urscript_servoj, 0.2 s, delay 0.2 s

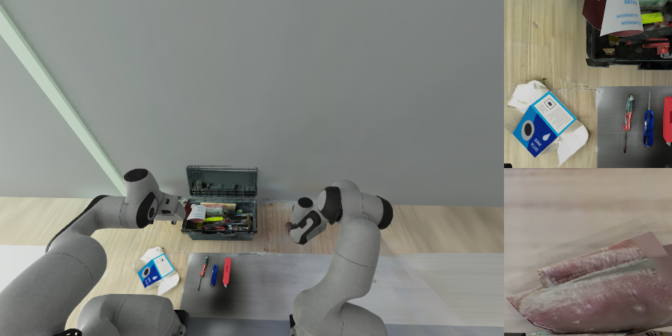R joints -17 46 10 -128 -42 170 -11, 480 -301 26, -1 1 -100, 100 -5 -1, 63. L joints 0 -38 1 -160 1 120 45, 322 306 400, -3 0 -100, 0 -100 0, 78. Camera -94 -54 1204, 66 1 -75, 2 -100 1
servoj([-0.2950, 0.8052, 0.1659, -2.2271, -0.7410, 2.9705, -0.1833]) # right
rq_move(50) # right
servoj([0.0015, -0.6590, 0.0139, -2.7882, 0.0158, 2.0957, 0.7893]) # left
rq_move(1) # left

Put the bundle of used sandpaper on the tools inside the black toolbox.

rq_move(76) # right
